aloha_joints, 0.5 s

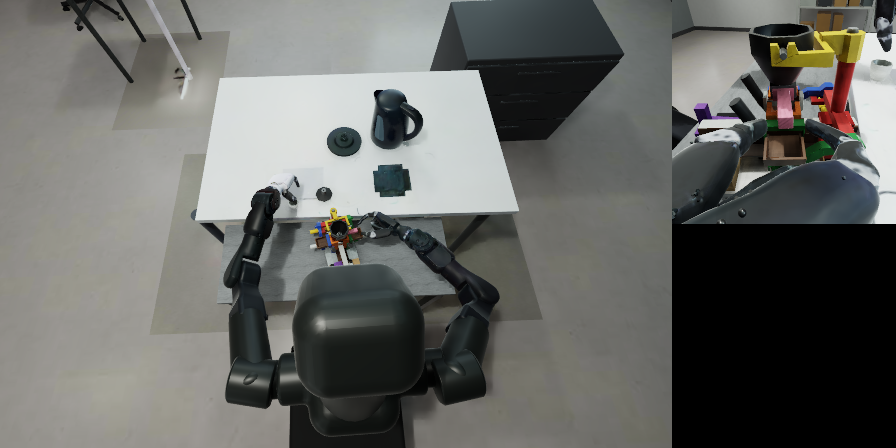R joints -37 -38 47 11 41 3 9, 466 -61 69, -21 94 -25, 98 22 -1, 31, tips -1 98 167, -3 152 182, -10 98 117, -31 99 119, -48 100 120. L joints -57 24 -24 32 44 12 -40, 623 178 68, -3 -24 -97, 98 -18 1, 45, tips -7 105 159, -6 173 167, 8 110 110, 33 113 109, 41 114 111. Camera 40 24 1092, 40 1 -92, -2 -100 -2
[-0.987, 0.412, -0.416, 0.564, 0.775, 0.206, -0.694, 0.51, -0.007, 0.105, 0.159, -0.006, 0.173, 0.167, 0.008, 0.110, 0.110, 0.033, 0.113, 0.109, 0.041, 0.114, 0.111, -0.645, -0.659, 0.812, 0.185, 0.723, 0.060, 0.159, 0.35, -0.001, 0.098, 0.167, -0.003, 0.152, 0.182, -0.010, 0.098, 0.117, -0.031, 0.099, 0.119, -0.048, 0.100, 0.120]

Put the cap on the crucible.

[-1.102, 0.226, -0.541, 0.665, 1.079, 0.230, -0.746, 0.46, -0.007, 0.106, 0.159, -0.006, 0.174, 0.167, 0.008, 0.110, 0.110, 0.033, 0.113, 0.109, 0.041, 0.114, 0.111, -0.645, -0.659, 0.812, 0.185, 0.723, 0.060, 0.159, 0.40, -0.001, 0.099, 0.167, -0.003, 0.151, 0.182, -0.010, 0.098, 0.117, -0.031, 0.099, 0.119, -0.048, 0.100, 0.120]
